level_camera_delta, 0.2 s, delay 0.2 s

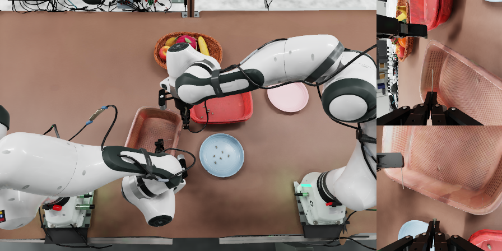R -11 918 340, 4 91 -41, -8 41 91, 5. L -114 910 266, -9 57 82, 7 82 -57, 4. Camera 1049, 0 94 35, 100 0 0

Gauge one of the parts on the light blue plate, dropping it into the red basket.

R567501543504498500495 L496501501500500501496
